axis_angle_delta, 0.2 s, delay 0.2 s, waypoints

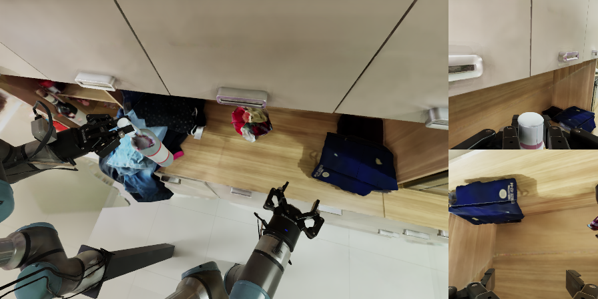R 438 -449 303, 87 -35 -35, 37 93 0, 87. L 492 49 459, 65 -74 -18, -75 -66 1, 30. Camera 306 -318 876, 35 19 -92, 22 -97 -12

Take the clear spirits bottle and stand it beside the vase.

right position: 0.0 -0.1 0.0; rotation: 0.07 -0.46 -0.88 0.2; gripper: 8.7
left position: -2.0 -8.2 0.2; rotation: -0.03 -0.06 -1.00 9.6; gripper: 0.9
